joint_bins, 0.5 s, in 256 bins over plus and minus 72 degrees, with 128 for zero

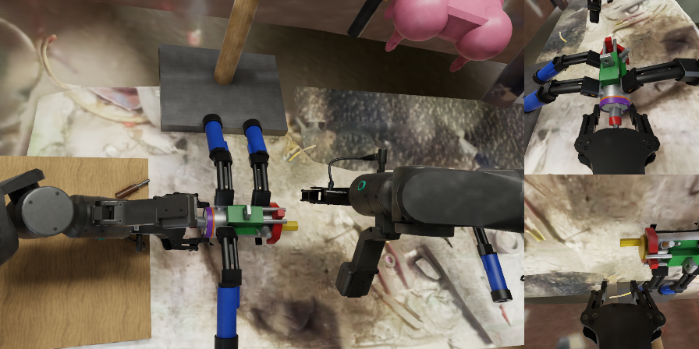R joints 119 31 -128 -118 -14 1 56, 410 -113 118, 40 1 -91, 3 100 2, 41. L joints -74 56 111 -92 -43 -21 -30, 396 74 37, 12 -87 -48, -96 1 -27, 51. Camera 154 193 707, 43 -30 -85, -11 -95 28

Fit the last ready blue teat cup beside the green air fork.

134 185 121 117 96 92 130 149 128 128 128 128 128 128 128 35
